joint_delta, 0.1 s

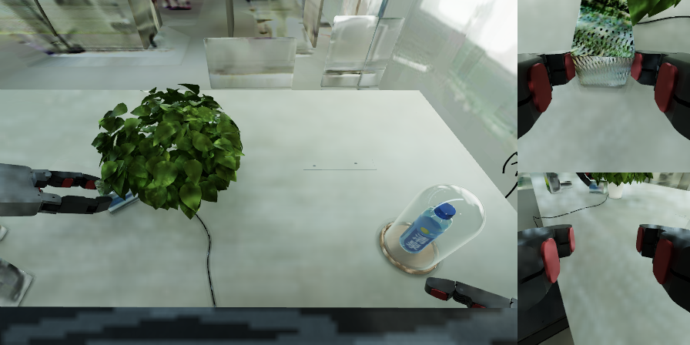R joints 36 -47 104 76 -38 77 -139, 261 -384 131, 46 82 -34, 87 -49 -1, 106. L joints -1 17 44 -55 8 -59 -74, 631 533 72, 45 -55 -70, -78 -63 -1, 85. Torso joints 556. Base. Head 0 49. Camera 136 -1 747, 66 0 -75, 0 -100 0

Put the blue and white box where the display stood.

R500500500500500500500499 L502500502501498500502465 B500500500
